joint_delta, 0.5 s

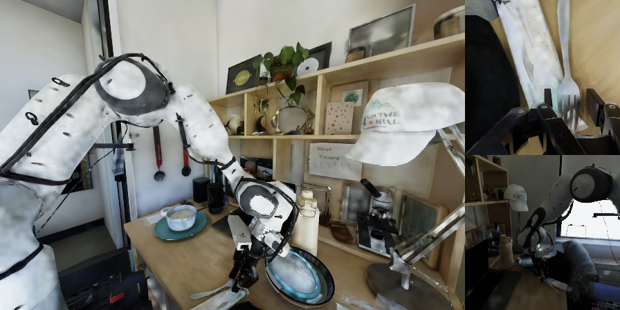R joints -9 33 -15 -113 11 114 -3, 436 -172 26, -44 24 -87, 48 88 0, 41. Camera 165 -481 483, 65 75 -13, 76 -65 0

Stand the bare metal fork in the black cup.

R499499500501500498500459
